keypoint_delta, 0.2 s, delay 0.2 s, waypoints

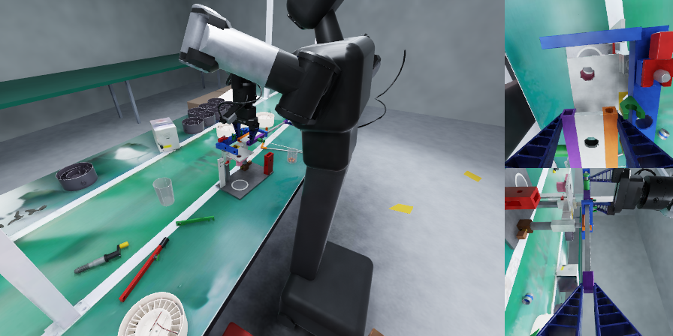R 176 433 1051, -92 -1 -38, 1 -100 0, 14. L -32 425 831, -5 100 -9, -75 2 66, 65. Camera 644, 0 56 83, 100 0 0

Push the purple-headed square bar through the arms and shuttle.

R495500491499485502498513503 L501499500531500472467502528
